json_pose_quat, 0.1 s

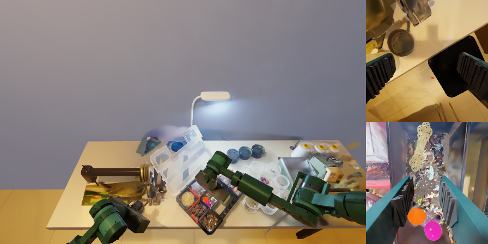R 411 -139 58, 19 -18 -97, -69 -72 0, 31. L 287 189 117, 22 -13 -97, -50 -86 0, 80. Base. Camera 58 -1 899, 71 1 -71, 1 -100 -1
{"right": {"position": [0.411, -0.139, 0.058], "rotation": [0.049, 0.920, -0.370, 0.121], "gripper": 0.031}, "left": {"position": [0.287, 0.189, 0.117], "rotation": [0.034, 0.957, -0.259, 0.122], "gripper": 0.080}, "base": [0.000, 0.000, 0.000]}

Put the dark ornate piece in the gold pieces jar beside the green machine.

{"right": {"position": [0.411, -0.139, 0.060], "gripper": 0.028}, "left": {"rotation": [0.034, 0.958, -0.258, 0.123]}}
